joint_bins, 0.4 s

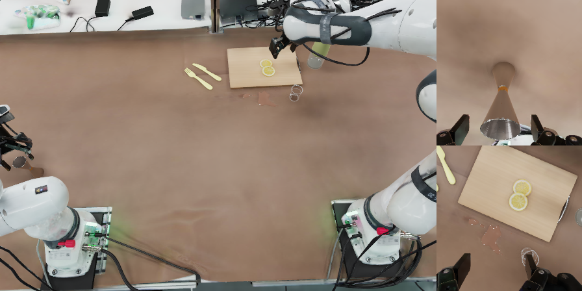R joints 41 8 -16 -112 2 130 0, 568 -256 253, 14 7 -99, 41 -91 -1, 70. L joints 20 1 18 -146 4 116 6, 229 723 107, -45 -24 -86, 48 -88 -1, 76. Camera -183 8 1036, 44 0 -90, -4 -100 -1

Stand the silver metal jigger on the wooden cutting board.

128 128 128 128 128 128 128 210 128 128 128 128 127 128 129 49
